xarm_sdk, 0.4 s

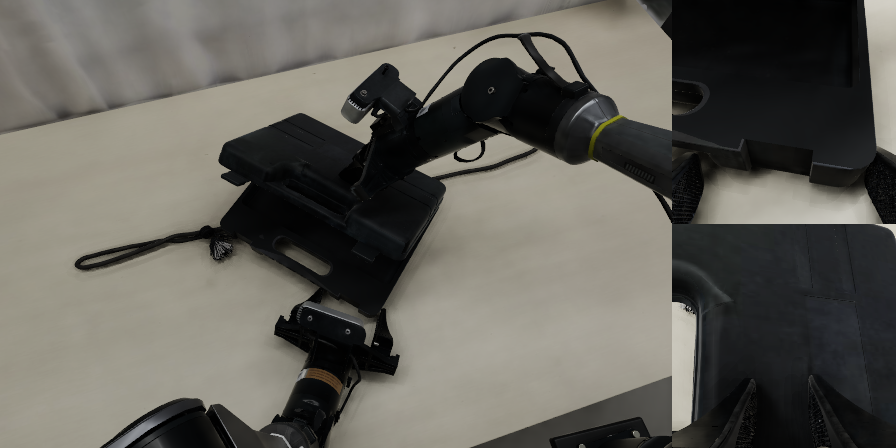R 413 -76 153, 31 54 -79, 70 -69 -19, 28. L 272 -36 14, 76 -45 -47, -52 -86 -1, 87. Camera 80 27 656, 45 -10 -89, -22 -98 0
right.set_servo_cartesian([413.0, -76.2, 152.7, -166.3, -36.0, 37.4])
right.set_gripper_position(236)
left.set_servo_cartesian([272.1, -36.3, 13.8, -178.2, -62.1, -32.7])
left.set_gripper_position(744)

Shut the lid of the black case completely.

right.set_servo_cartesian([372.6, -49.4, 76.2, -171.0, -26.3, 43.0])
left.set_servo_cartesian([264.6, -27.7, -9.3, -176.2, -57.1, -34.5])
left.set_gripper_position(654)
